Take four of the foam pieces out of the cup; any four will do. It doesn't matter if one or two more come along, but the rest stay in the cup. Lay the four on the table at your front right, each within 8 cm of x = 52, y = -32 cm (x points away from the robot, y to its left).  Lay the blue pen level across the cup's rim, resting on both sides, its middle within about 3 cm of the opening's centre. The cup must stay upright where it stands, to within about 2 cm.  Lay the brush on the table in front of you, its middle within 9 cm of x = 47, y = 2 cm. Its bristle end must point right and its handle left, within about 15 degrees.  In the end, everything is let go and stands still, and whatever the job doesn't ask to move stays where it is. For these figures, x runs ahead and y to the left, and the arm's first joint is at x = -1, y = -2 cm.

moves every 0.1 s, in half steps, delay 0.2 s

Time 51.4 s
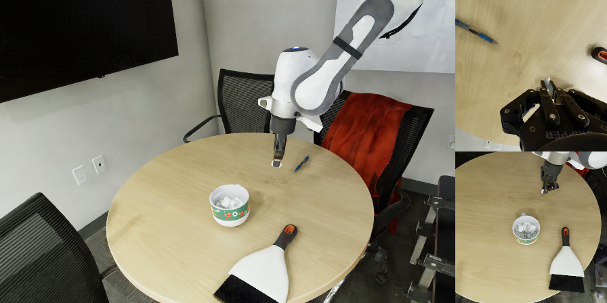C529 R532621430487599503483500402012e615483377

R559504529500494500490
R568506535500494500490
R552502526
R554504529
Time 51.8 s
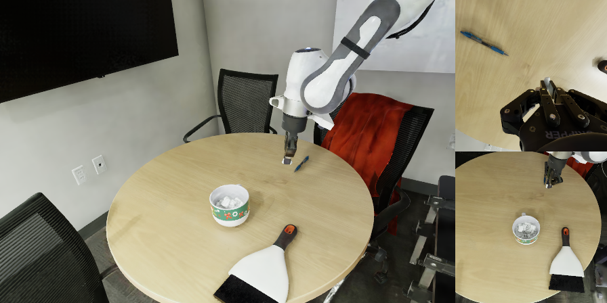C529 R541623436487599502484500401012e619483379

R555506531499496503490
R563510536499494503490
R548506526
R550510530
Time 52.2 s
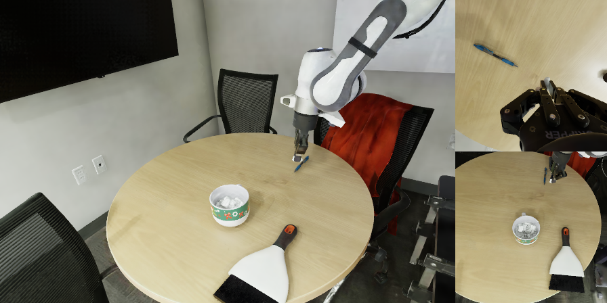C529 R551625441487599502486500401012e623483381

R552512533501496502490
R558516539
R544514531
R548518534499496503490
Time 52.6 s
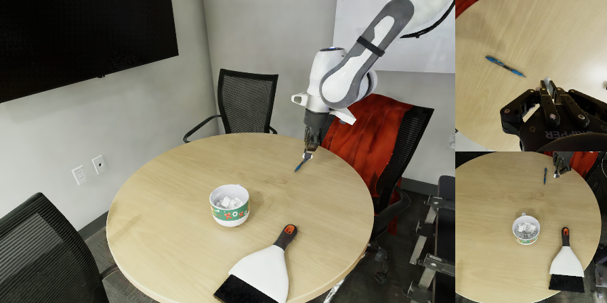C529 R561626447487599502487500401012e628483383

R551520539499494503490
R560524545499494503490
R540518536
R540524541
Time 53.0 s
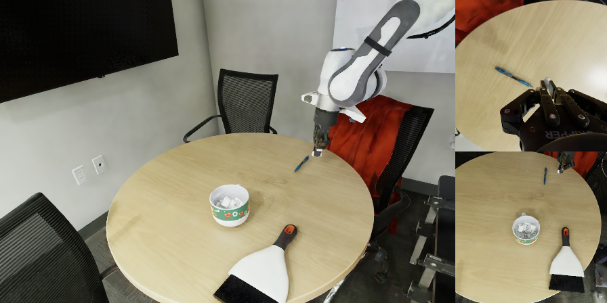C529 R571628452487599502489501401012e633484385

R540528543499496503490
R550534551499494503490
R544550550
R535560544
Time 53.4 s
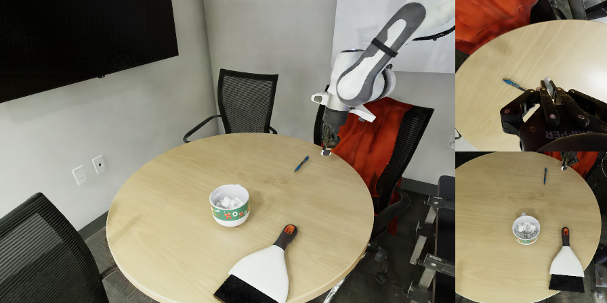C529 R581631456487599502491500400012e637486388

R521564536
R505550530
R496546524
R493540523
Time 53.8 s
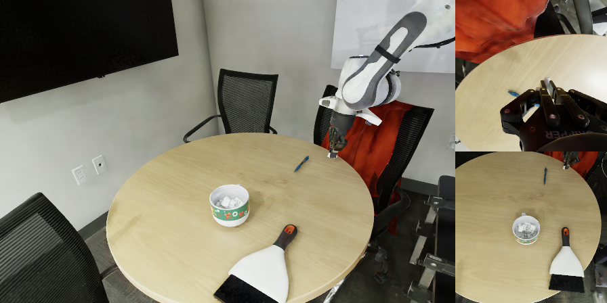C529 R588637460486599500491499400012e641490391

R494538520
R496536519
R496534519503496498493
R496534519505496497500
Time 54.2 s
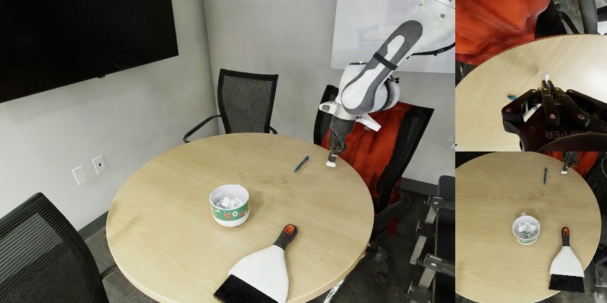C529 R588642461485599500491498400003e641494394

R496532519505496497500
R500500500500500500500
R500500500
hold
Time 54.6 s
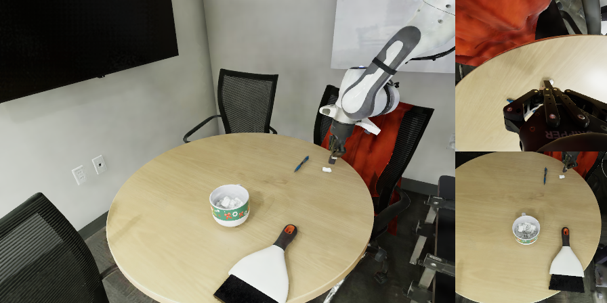C529 R588645461484599500491499400000e641496395

hold
R497496499
R497496499
R497496499
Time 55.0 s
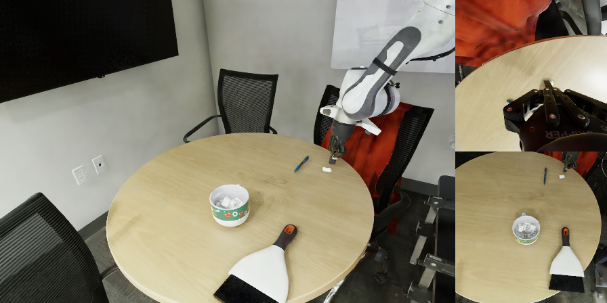C529 R588645461484599500491499400000e642497395

hold
hold
hold
hold
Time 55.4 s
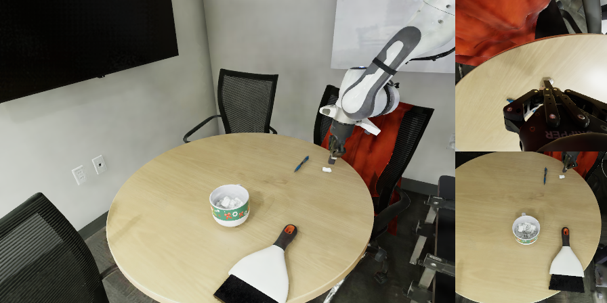C529 R588645461484599500491499400000e642496395

R499456498
R494412494
R473402480500498496529
R455410460499498491529
R442432447498498489527
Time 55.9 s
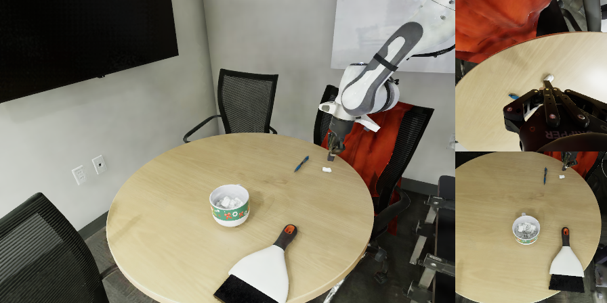C529 R586640462483599501492499400001e642494394

R430458438497498488517
R424474437497498488507
R423482440497498488500
R427484445499498487500
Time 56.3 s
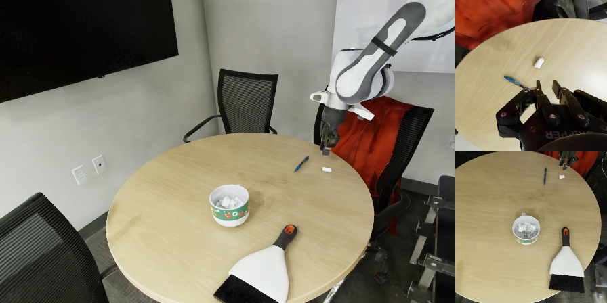C529 R577629456486599500495499400030e638486388

R430484450500498486500
R430482454500498486500
R454486473501500487500
R452486476502500489500
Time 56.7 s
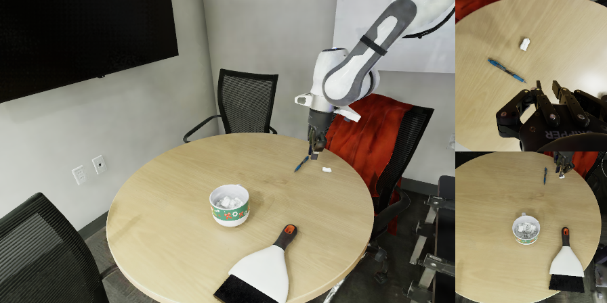C529 R564627446490599498498498400029e630484385

R447486477502500489500
R436486470501500487500
R448488478501500490500
R443488477502500489500
